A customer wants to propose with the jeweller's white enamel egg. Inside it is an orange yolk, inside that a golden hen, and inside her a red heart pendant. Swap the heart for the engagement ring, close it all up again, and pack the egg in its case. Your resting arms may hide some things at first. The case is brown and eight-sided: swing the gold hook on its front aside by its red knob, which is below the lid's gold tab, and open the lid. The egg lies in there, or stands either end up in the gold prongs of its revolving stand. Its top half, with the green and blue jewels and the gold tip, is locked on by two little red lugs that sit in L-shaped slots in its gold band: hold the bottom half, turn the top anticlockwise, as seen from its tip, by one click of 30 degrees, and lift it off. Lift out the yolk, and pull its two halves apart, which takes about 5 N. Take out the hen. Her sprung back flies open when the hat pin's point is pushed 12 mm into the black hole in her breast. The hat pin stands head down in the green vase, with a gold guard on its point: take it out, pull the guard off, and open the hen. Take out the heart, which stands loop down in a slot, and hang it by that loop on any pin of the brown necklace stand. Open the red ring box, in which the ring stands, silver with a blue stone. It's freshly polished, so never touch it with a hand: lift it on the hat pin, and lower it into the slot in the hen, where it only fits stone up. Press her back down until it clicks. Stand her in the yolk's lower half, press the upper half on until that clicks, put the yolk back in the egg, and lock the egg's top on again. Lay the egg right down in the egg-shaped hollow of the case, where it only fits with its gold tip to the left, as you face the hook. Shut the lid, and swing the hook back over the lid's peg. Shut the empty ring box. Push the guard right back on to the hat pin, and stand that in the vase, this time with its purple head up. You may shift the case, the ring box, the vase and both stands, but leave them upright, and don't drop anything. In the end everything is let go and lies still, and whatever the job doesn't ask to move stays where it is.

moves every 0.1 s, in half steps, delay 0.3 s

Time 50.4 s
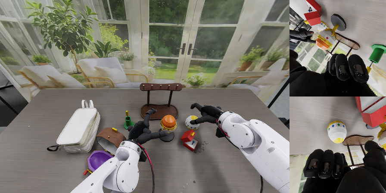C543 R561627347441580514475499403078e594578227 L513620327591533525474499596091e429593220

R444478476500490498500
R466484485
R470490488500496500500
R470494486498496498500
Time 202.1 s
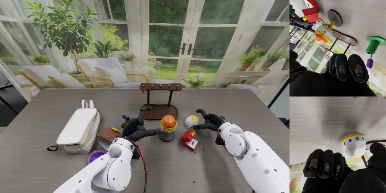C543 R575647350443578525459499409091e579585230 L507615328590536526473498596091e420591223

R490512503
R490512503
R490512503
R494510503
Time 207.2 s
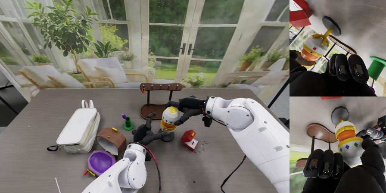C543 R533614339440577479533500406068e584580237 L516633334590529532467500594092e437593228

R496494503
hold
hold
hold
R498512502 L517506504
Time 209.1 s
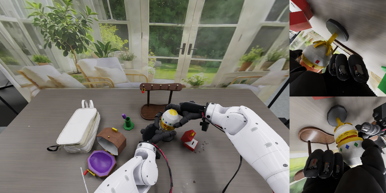C543 R533621339428565474533500406068e583578240 L526635337590528533466500594074e448591233

L498504500500500500460
L498504500
L498504500
hold
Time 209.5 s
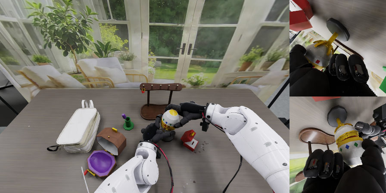C543 R533621340428565475534500406068e583578241 L526635337590529533466500594073e449591234

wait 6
R502508500500500502490
R502514500
R502514500
R498506500
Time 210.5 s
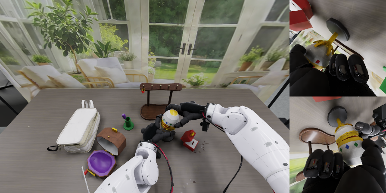C543 R534621340428565475533500406068e583578241 L526635337590528533466500594073e449591234

R494502499
R492500497e510494501
R490502497e514492498
R495504497501500496490
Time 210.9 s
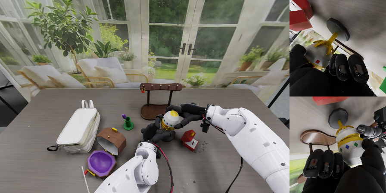C543 R534623340428565475533500406068e583578241 L526635337590528533466500594073e449591234

R495504497505500489490
R495506497508498483490
R495508497507498481490
R497508496507500481490
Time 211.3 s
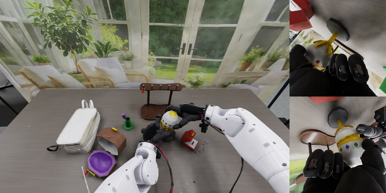C543 R533623340430567476533501405068e585577240 L526635337590528533466500594073e449591234

R500510498505500489490
R502512498
R502510498
R502508500
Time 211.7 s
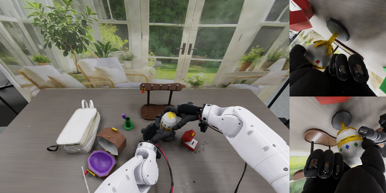C543 R532624339439576479533501406068e586578239 L526635337590528533466500594073e449591234

R502508498e506494503
R502508498
R502508498
R502508498
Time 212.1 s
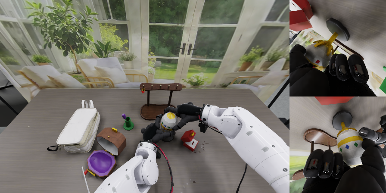C543 R532625340438576480533502406068e586577239 L526635337590528533466500594073e449591234

R502508498
R502506498
R502506498
R502506498
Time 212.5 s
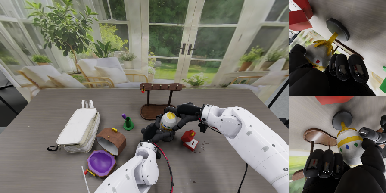C543 R532625340438576480533502406068e587577238 L526635337590528533466500594073e449591234

R502506498
R502506498
R502506498
R503506495498512498490 L498502498
R503506494498524498490
R503506492498530500490 L497500496
R505506491498530500490 L497500496
R505506489498530500490 L497500496
R505506491500530498490
R505506491500528498490
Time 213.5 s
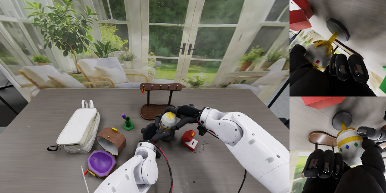C543 R532625339435576491515501401068e587580232 L526635337590529533466500594073e449591234

R505506491498530500490
R503506492498530500490
R503506490498530500490
R503506490498530500490
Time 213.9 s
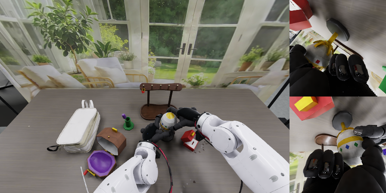C543 R532625338435576504495501400068e586583224 L526635337590529533466500594073e448591234

R503506492498530500490
R501506494498518500490
R499508494498506502490
R501508496
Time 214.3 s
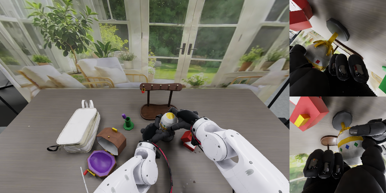C543 R533625337437576517474500403068e584586219 L526635337590529532466500594073e448591233

R501508496
R502506498
R502506498
R502506498
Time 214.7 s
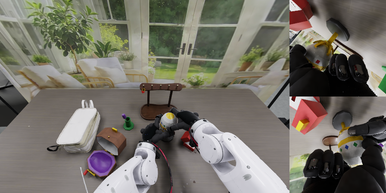C543 R533625337437575519472500404067e582587218 L525635337590529533466500594073e448591233

R502508498
R502506498
R502506498
R502506498
R502506498
R502506498
R502506498498500498523 L500500500500500500522
R502506498498500498523 L500500500500500500522
R502506498500500498520 L500500500500500500520
R498492502 L506492503
R498494500 L506490503
R496494503 L505490503
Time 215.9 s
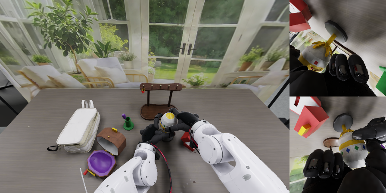C543 R533627336438576518471499404085e583587218 L525637336590530533466500594090e448591233

R498496502 L502494502
R510474499 L502494502
R522452495 L500496500
R531444494500504498500 L481492495
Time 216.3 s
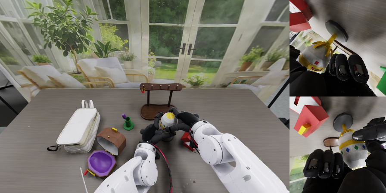C543 R533626336438576518472499404085e583587218 L525636337590529533466500594091e448591233

R531448494497506496500 L464490487
R531464492492512487500 L451492483
R537478489489520479500 L453488482
R536494485491520477500 L451488483
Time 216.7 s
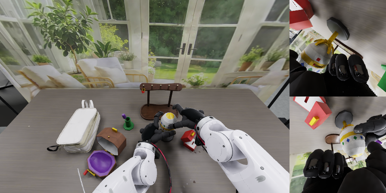C543 R537617335439577518470499405085e587585217 L522634336590529533466499594091e444592231

R540508482491520477500 L453488482
R547524477487520478486 L472486488508504513500
R549530477487520478486 L493480493518506526500
R553536476489520477494 L507474493522510529500
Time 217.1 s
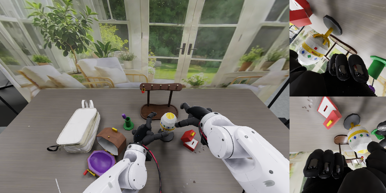C543 R546616332455587520456497410085e589583218 L513631333590529533466500594091e436593227

R553538474489520477500 L509470493522510527500
R532526483492512485500 L503484495514506516500
R530520486492512485500 L503484495514506516500
R544524484489518481500 L501482496519508524500
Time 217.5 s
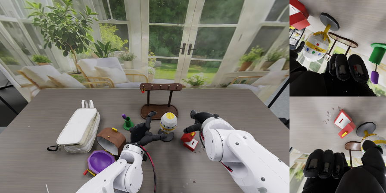C543 R557623327473595517442498418072e591582218 L513627331585541533473480594091e430592227

R531518488492514487500 L501476496522508529500
R508506497497504496500e485512496 L501478496522508529500
Re481514491 L501478494522510527500
L497482494524510529500
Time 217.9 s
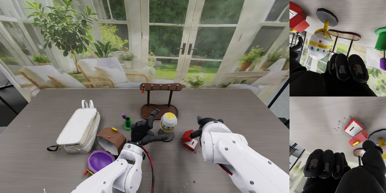C543 R564627324484598513435500424072e591582219 L514623331580549535482465592091e427591230

L495486497524510529500
L495488497522510529500
L495488497522510527500
Re485512492 L495490495524510527500
